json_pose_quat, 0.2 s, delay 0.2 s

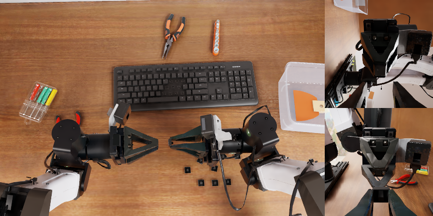R 218 -8 186, 0 100 -1, 100 0 -1, 16. L 215 43 186, 1 -100 -1, 2 -1 100, 27. Camera 27 35 897, 36 -2 -93, -3 -100 1
{"right": {"position": [0.218, -0.008, 0.186], "rotation": [0.503, -0.504, -0.499, -0.494], "gripper": 0.016}, "left": {"position": [0.215, 0.043, 0.186], "rotation": [0.705, 0.709, 0.010, -0.006], "gripper": 0.027}}

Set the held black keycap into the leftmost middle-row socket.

{"right": {"gripper": 0.012}, "left": {"position": [0.217, 0.027, 0.186], "rotation": [0.705, 0.709, 0.011, -0.005]}}
